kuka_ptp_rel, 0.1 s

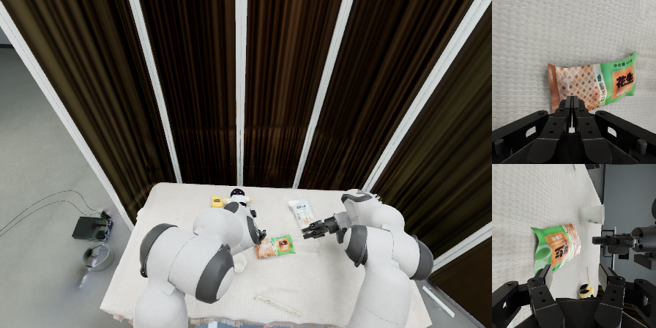R joints -16 44 -4 -99 54 87 75, 534 -223 95, -22 91 -35, -7 34 94, 56. L joints -16 16 -9 -136 -49 159 -33, 480 8 85, 7 -38 -92, 14 -91 38, 1. Camera -45 60 1150, 70 3 -72, 6 -100 3

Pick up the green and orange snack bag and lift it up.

R: PTP_REL {A1 0.17, A2 0.02, A3 0.01, A4 -0.18, A5 0.04, A6 0.29, A7 -0.10}
L: PTP_REL {A1 0.05, A2 0.22, A3 -0.09, A4 0.03, A5 -0.23, A6 0.17, A7 0.27}
L: GRIP(0.0)
